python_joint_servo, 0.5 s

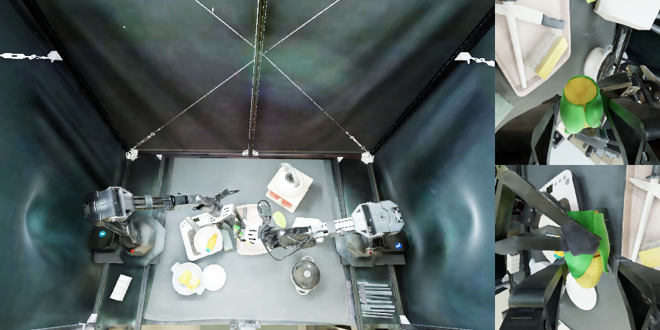R joints 6 9 21 -47 25 135, 4 41 131, 25 66 -71, 8 -74 -67, 40. L joints 20 -2 42 -82 30 1, 32 48 132, -27 -75 -60, 7 -63 77, 39. Camera -248 43 1250, 45 -2 -89, 0 -100 3
right.servo_j([0.100, 0.160, 0.361, -0.825, 0.441, 2.362])
right.gripper.move(0.040)
left.servo_j([0.357, -0.031, 0.733, -1.425, 0.526, 0.013])
left.gripper.move(0.039)

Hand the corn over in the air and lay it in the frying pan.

right.servo_j([0.098, 0.160, 0.359, -0.800, 0.445, 2.338])
right.gripper.move(0.059)
left.servo_j([0.355, -0.031, 0.736, -1.433, 0.522, 0.015])
left.gripper.move(0.032)
